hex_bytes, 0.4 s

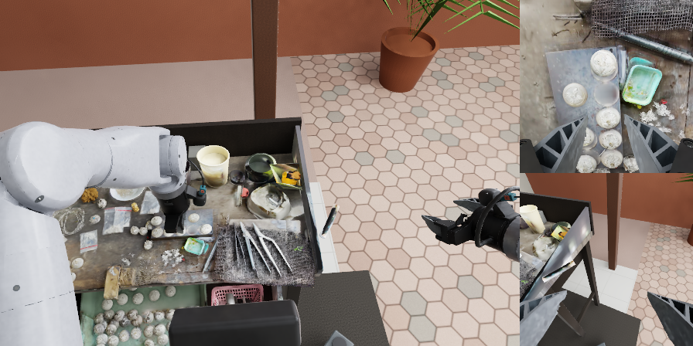R 359 621 416, -36 58 74, 90 2 43, 82. L -205 779 484, 0 100 1, 0 1 -100, 38. Camera 822, -1 77 64, 100 1 0

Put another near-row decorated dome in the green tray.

8008008008008008000158038048A47F480380DCFE
